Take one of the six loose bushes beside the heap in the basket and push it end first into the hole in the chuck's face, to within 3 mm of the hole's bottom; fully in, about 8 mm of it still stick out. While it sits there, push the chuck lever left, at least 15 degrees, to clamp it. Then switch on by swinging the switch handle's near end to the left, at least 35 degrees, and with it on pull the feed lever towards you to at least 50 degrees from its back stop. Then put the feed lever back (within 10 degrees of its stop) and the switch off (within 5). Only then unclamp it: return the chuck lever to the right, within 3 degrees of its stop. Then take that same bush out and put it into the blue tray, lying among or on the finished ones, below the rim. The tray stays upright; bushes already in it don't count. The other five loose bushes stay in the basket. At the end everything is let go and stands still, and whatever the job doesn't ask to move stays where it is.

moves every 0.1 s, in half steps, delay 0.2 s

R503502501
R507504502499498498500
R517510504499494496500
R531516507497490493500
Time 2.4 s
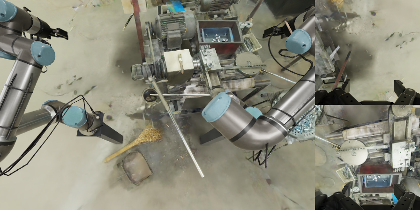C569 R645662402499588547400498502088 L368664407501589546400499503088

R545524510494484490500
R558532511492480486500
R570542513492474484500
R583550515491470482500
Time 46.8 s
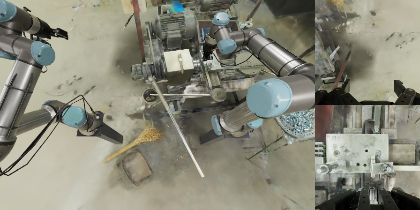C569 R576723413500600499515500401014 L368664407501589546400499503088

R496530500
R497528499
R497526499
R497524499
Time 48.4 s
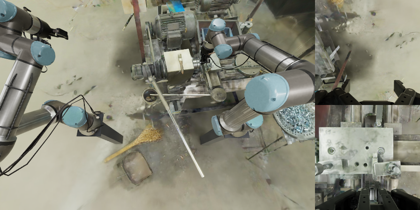C569 R575732413500600499515500401014 L368664407501589546400499503088

R499510498
R502508499
R499506498
R499504498
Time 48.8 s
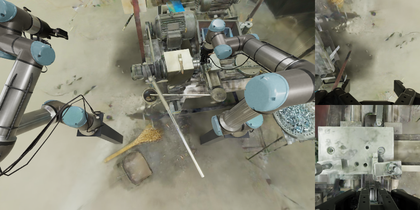C569 R574733413500600499515500401014 L368664407501589546400499503088

R499504498
R497504499
R497506499
R497506499
R497506499
R497506499
R497506499
R497506499
R497506499
R497504497
R495504498
R495504498
R495504498
R495504498
R495504498
R495504498
R495504498
R495504498
R495504498
R495504498
R497504499
R499504498
R502504499
R502504499
R502504499
R501502497
hold
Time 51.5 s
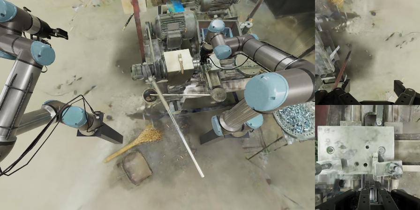C569 R574733413500600500515500401014 L368664407501589546400499503088

hold
R499502498
hold
R497502499
R497502499
R497504499
R497504499
R497504499
R497504499
R497504499
hold
R497500499
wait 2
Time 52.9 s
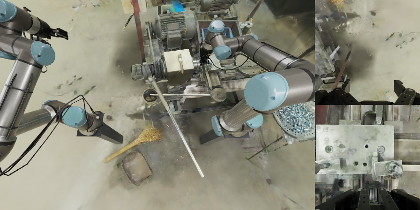C569 R574734413500600499515499401014 L368664407501589546400499503088

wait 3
R498500501
R496500500
R494498500
R494498500
R493498498
R493498498
R493498498
R494498500
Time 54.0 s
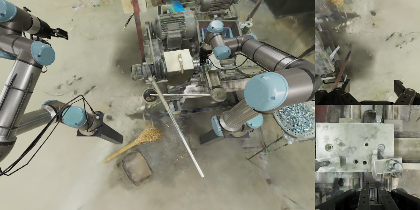C569 R573734412500600499515499401014 L368664407501589546400499503088

R494498500
R494498500
R492498501
R492498501
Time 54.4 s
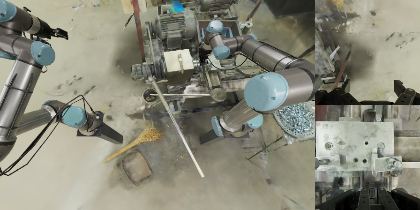C569 R572734412500600499515499401014 L368664407501589546400499503088

R494498500
hold
hold
hold
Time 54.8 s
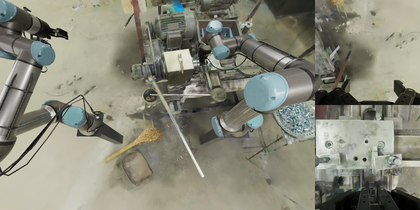C569 R571734412500600499515499401014 L368664407501589546400499503088

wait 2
L505502502
L521506509499498496500
L543512517495498493500
L574522529492496490500
L607532537488494485500
L642540543484492482500
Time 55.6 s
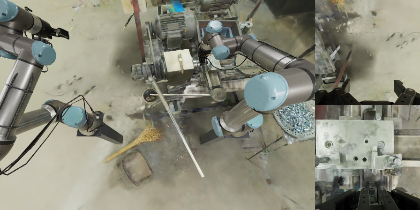C569 R571734412500600499515499401014 L370665408501589545400500503088

L674550543481490479500
L706560537477488479500
L732570527475484480500
L755578509471482481500
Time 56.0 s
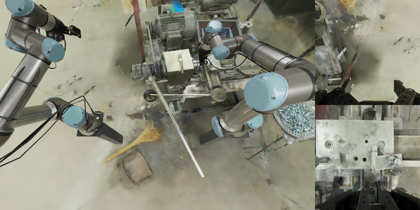C569 R571734412500600499515499401014 L386669413506592540400507500088

L702562500477486485500
L715568484476484488500
L729576464475484491500
L754590441471480492500
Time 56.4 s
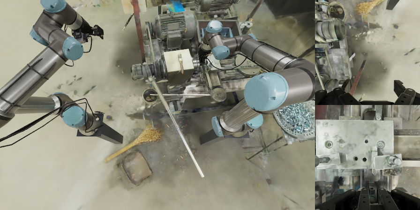C569 R571734412500600499515499401014 L413678415511595530401514492088

L704574445476484494500
L713582424475482497500
L717588401474480500500
L672570417481484501500
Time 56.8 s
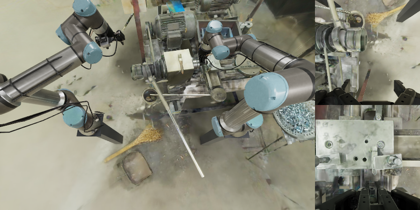C569 R571734412500600499515499401014 L440687410513597521403516483088

L684580393480482504500
L684586373481482505500
L692596349480480508500
L651578376483484507500
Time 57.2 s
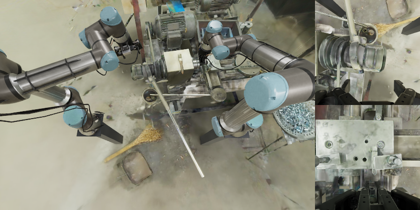C569 R571734412500600499515499401014 L463697399511599513404514475088

L644580364484484508500
L631580358487484510500
L625582349487482511500
L617580349490484513500
